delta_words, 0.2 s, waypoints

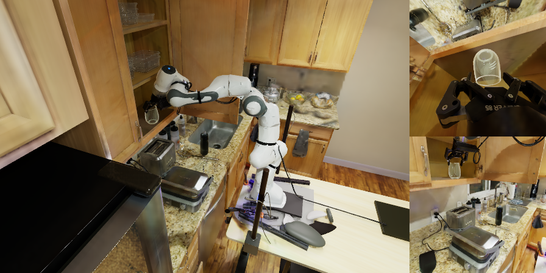R -322 629 1263, -42 84 35, -65 -2 -76, 85. Camera 1226, 0 55 84, 100 0 0

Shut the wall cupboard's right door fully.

R right 24 up 27 near 13 ccw 1 open 1
